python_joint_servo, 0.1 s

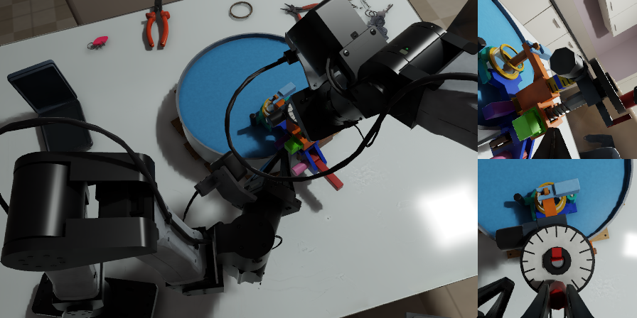R joints 49 90 82 -55 8 13, 270 -28 211, 41 25 -88, 55 -84 2, 12. L joints -76 106 23 76 -64 -63, 229 18 137, 98 -19 -5, -6 -53 84, 0. Camera -88 -1 737, 46 12 -88, 13 -99 -7
right.servo_j([0.852, 1.570, 1.438, -0.955, 0.141, 0.232])
right.gripper.move(0.012)
left.servo_j([-1.324, 1.842, 0.409, 1.323, -1.126, -1.103])
left.gripper.move(0.000)

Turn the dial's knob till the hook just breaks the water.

right.servo_j([0.852, 1.570, 1.436, -0.943, 0.129, 0.230])
right.gripper.move(0.010)
